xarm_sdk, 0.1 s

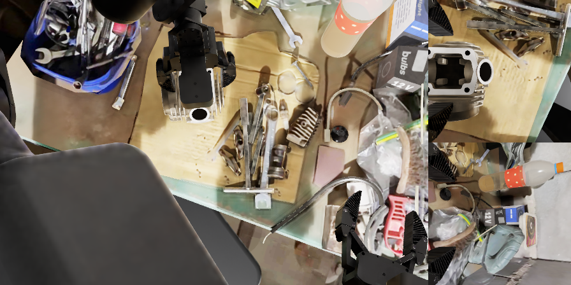R 383 -173 183, 78 49 -39, 52 -86 -3, 88. L 279 208 97, -8 -15 -99, -85 53 -1, 90. Camera 144 -14 901, 11 14 -98, 79 -62 0
right.set_servo_cartesian([383.3, -172.5, 182.7, -175.5, -66.8, 27.0])
right.set_gripper_position(714)
left.set_servo_cartesian([279.3, 208.4, 97.2, -179.3, -9.6, -122.3])
left.set_gripper_position(730)

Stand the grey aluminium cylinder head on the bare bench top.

right.set_servo_cartesian([407.7, -137.5, 159.3, -177.9, -60.5, 49.1])
right.set_gripper_position(545)
left.set_servo_cartesian([276.5, 208.0, 82.9, -179.6, -9.9, -122.6])
left.set_gripper_position(693)
